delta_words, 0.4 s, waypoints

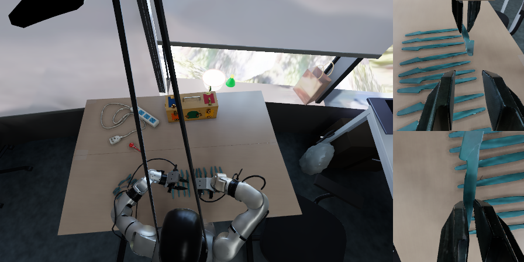R 78 951 188, -18 98 -1, 6 2 100, 9. L -39 924 202, 90 42 -13, -12 -6 -99, 27. Camera 1021, 1 88 47, 100 -1 0

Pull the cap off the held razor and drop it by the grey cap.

R left 6 up 4 ccw 1 tipleft 1 close 9 L right 5 up 2 near 4 cw 1 tipright 1 open 1
